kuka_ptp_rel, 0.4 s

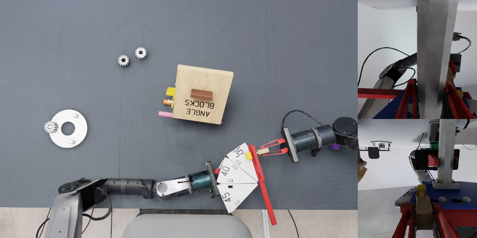R joints 4 112 -79 71 -62 61, 275 -252 147, -24 95 -19, -97 -24 0, 14. L joints 22 161 -67 141 16 105, 208 -165 103, 24 -97 0, 97 24 0, 24. Camera 279 0 995, 11 1 -99, -2 -100 -1

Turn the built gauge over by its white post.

R: PTP_REL {A1 -0.25, A2 -0.05, A3 0.04, A4 0.22, A5 0.06, A6 -0.21}
R: GRIP(35.6)
L: GRIP(0.1)
